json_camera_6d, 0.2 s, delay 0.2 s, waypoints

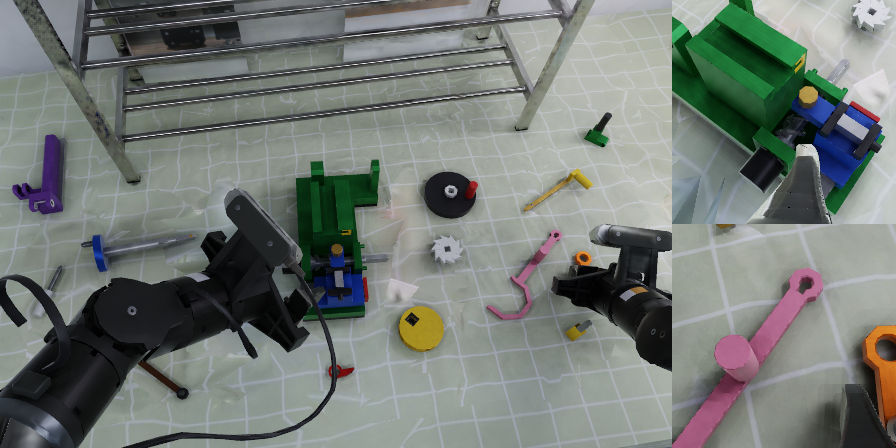R 353 72 714, 8 -18 98, 99 12 -6, 29. L -42 54 557, 55 -11 83, 66 67 -34, 59. Camera 676, 0 -48 -88
{"right": {"position": [0.353, 0.072, 0.714], "rotation": [0.105, -0.976, -0.192, 0.991, 0.118, -0.061], "gripper": 0.029}, "left": {"position": [-0.042, 0.054, 0.557], "rotation": [0.520, -0.732, -0.440, 0.656, 0.672, -0.343], "gripper": 0.059}}

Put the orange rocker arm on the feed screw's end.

{"right": {"position": [0.353, 0.070, 0.713], "rotation": [0.114, -0.974, -0.197, 0.989, 0.130, -0.071], "gripper": 0.024}, "left": {"position": [-0.042, 0.054, 0.557], "rotation": [0.527, -0.730, -0.436, 0.651, 0.676, -0.345], "gripper": 0.060}}
